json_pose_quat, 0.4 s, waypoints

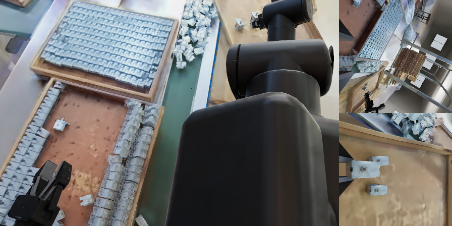R -64 -764 83, 27 -50 -82, -89 -46 -1, 20. L 400 -28 272, -2 -99 -17, -88 -6 46, 45. Camera 124 32 830, 9 -41 -91, -98 -22 0
{"right": {"position": [-0.064, -0.764, 0.083], "rotation": [0.152, 0.815, -0.495, 0.258], "gripper": 0.020}, "left": {"position": [0.400, -0.028, 0.272], "rotation": [0.557, 0.651, -0.401, 0.325], "gripper": 0.045}}

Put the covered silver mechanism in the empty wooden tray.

{"right": {"position": [-0.069, -0.764, 0.054], "rotation": [0.157, 0.814, -0.497, 0.256], "gripper": 0.000}, "left": {"position": [0.392, -0.023, 0.256], "rotation": [0.491, 0.745, -0.315, 0.324], "gripper": 0.046}}
